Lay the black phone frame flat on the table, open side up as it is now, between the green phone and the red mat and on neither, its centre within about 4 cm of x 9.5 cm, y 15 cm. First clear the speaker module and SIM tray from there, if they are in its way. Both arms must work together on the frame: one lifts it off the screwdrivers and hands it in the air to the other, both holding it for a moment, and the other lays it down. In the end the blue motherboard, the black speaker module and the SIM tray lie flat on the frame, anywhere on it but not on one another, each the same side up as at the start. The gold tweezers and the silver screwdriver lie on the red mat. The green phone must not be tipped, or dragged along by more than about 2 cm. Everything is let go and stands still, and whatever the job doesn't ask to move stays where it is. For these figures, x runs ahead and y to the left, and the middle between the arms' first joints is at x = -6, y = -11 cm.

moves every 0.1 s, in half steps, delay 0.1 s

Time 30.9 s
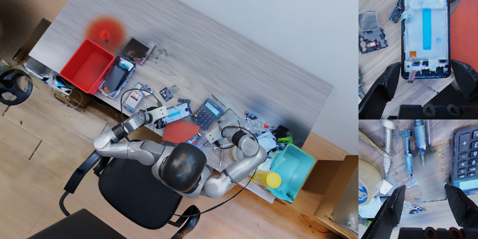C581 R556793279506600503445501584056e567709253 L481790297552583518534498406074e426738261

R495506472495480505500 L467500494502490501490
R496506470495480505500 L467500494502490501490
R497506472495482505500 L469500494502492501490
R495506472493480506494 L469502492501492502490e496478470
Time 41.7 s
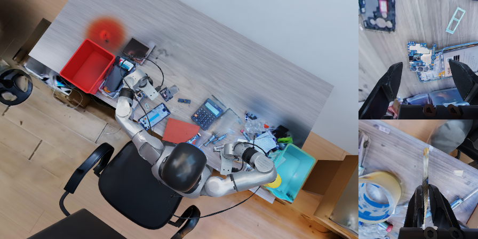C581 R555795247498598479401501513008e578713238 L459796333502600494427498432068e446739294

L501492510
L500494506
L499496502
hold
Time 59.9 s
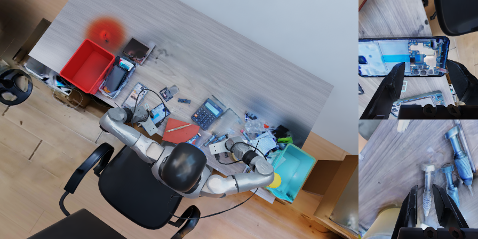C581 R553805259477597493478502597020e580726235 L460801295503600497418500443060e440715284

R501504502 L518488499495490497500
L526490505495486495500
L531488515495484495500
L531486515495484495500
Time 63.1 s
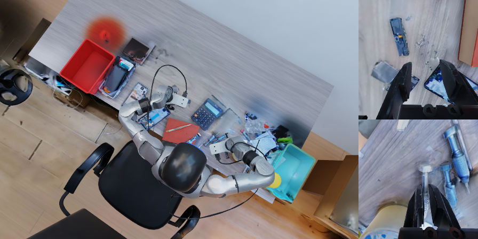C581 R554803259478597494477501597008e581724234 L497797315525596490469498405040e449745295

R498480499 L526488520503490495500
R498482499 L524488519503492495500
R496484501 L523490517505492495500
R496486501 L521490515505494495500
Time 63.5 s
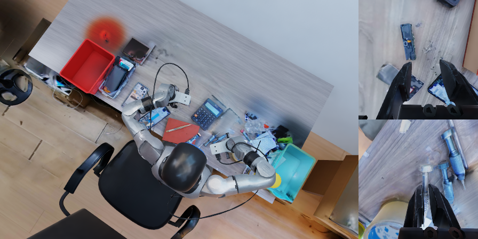C581 R554800259478597494477501597008e581723233 L499797317527596491473498404039e452747296

R498486501 L523488515505494495500
R498488501 L521486515504494493500
R498488501 L521488515502496493500
R496490501 L521486515502496493500
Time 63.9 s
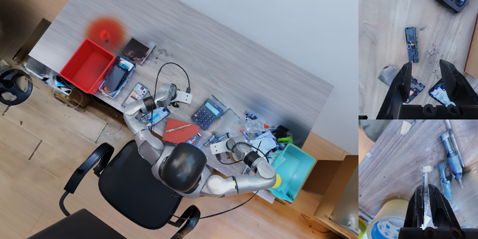C581 R554799259478597494477501597008e581721232 L501797318528596491477498403039e453747296

R498492501 L520484513505498495500
R498492501 L517486510505498495500
R498490501 L518488512505496495500
R498488501 L522486513504496493500
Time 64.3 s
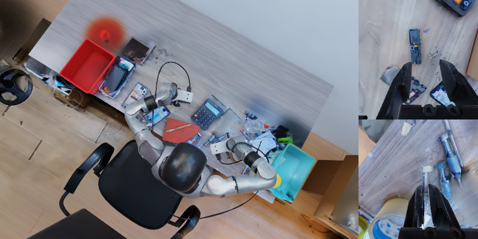C581 R554798259478597494477501597008e581721232 L502797319528596492479498402039e454748297

R498488501 L523486515504496493500
R498488501 L521484515504496493500
R496488501 L523484515504496493500
R496488501 L523484515504496493500
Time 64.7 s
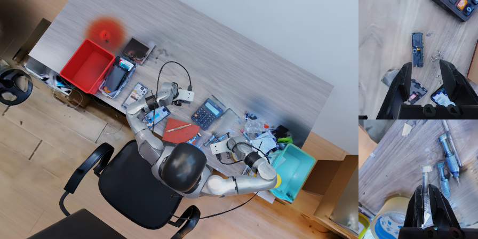C581 R554796259478597494477501597008e581720232 L504797319530595492482498402039e456749297

R498490501 L520484513504496493500
R498492501 L516484512505498495500
R498494501 L515484510505500495500
R498496501 L515484510505500495500
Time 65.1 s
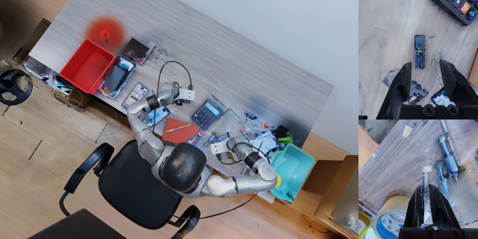C581 R554795259478597494477501597008e581719231 L505797320530595493484498401039e457749298

L515486509505502495500
L515486509505502495500
L510488506
L507490504
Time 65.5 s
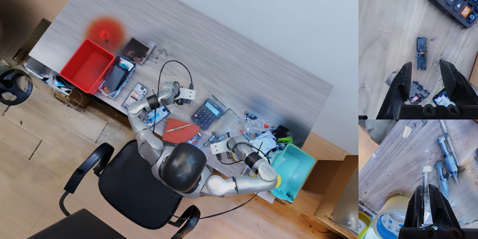C581 R554795259478597494477501597008e581719231 L506796321531595494484499401039e457749298

L505494503
hold
hold
hold
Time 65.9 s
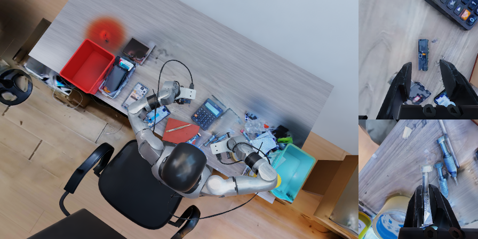C581 R553795259478597494477501597008e581719231 L507795321532594495484500401039e457749298

L502512499
L504524499
L502528499
L498530499
L495534497
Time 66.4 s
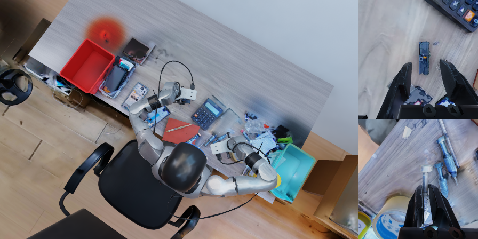C581 R553795259478597494477501597008e581719231 L508798321533594495484501401039e458750297

L495538497
L496532499
R494492502 L496526499
R486484504 L495524497
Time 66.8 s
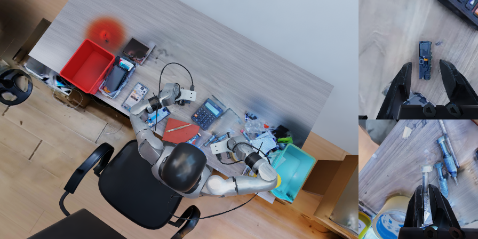C581 R553794259477597494477501597008e581719231 L508803322533594495484501401039e459753296

R479484506500502500500 L495518495
R472490505 L497510495
R469494506500504500500 L497506497
R467494509 L497506497
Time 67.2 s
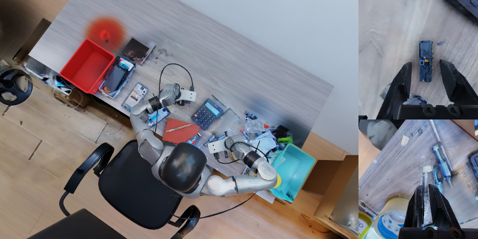C581 R549792260477597494478501597008e580718233 L508805322534594495484501401039e459753296

R477496506 L495506495
R477498506500504500500 L495506495
R475498509 L497506495
R470498510 L497506495
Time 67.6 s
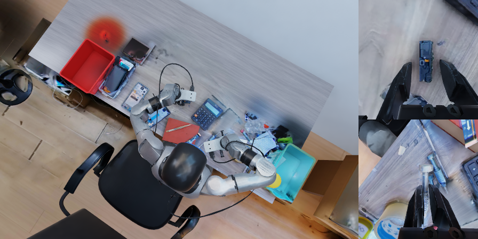C581 R545791261477597494479501598008e579719236 L508805322533594496484501401039e459753296

R470498510 L497506497
R467498509500504500500 L497506497
R473498509 L497506497
R473498509 L497506497499498502474
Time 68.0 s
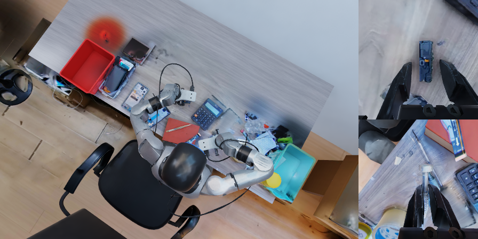C581 R538791263477597494481502598008e577720242 L508805322533594496483501401039e459753296

R472500512502504499500 L497506497499498502474
R468500511 L495506497499498502486
R470500510 L496506499498498501492
R470500510502504499500 L496506499498498501492
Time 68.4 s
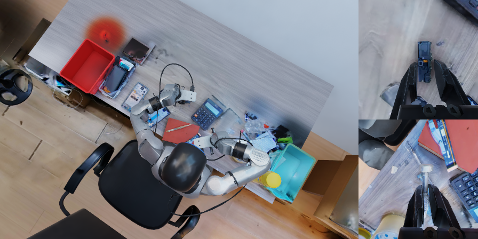C581 R534791264477597494482501598008e575721246 L508805321533594495483501401022e459753296

R470500512 L496506499498498501492
R480500510 L497504497
R479500508499504498500 L497504497
R476500511 L495506497
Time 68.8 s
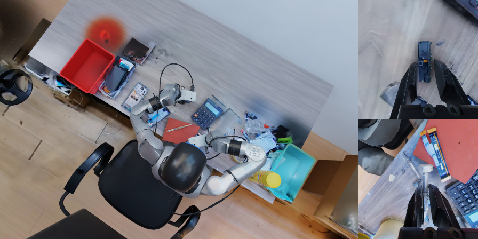C581 R529791266477597495483501599008e572723252 L508805321533594495483501401022e459753296

R468500513500504500500 L496506499
R471500514502506499500 L496506499
R471500514502506499500 L495506497
R470500512 L495504497
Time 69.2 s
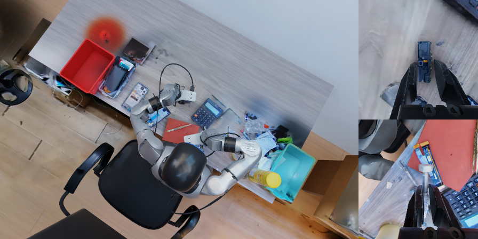C581 R523791267477597495484502599008e568724256 L508805321533594495483501401022e459753296

R480500511 L496506499
R478500510 L496506499
R474500511502504499500 L495506497
R468500513 L497504497
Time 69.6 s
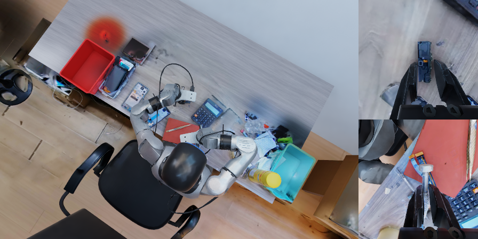C581 R519791268477597495485502599008e565726259 L508805321533594495483501401022e459753296

R470500512502506499500 L495506497
R468500513502506501500 L496506499
R468500513502506501500 L496506499
R478500512e478500512 L495506497
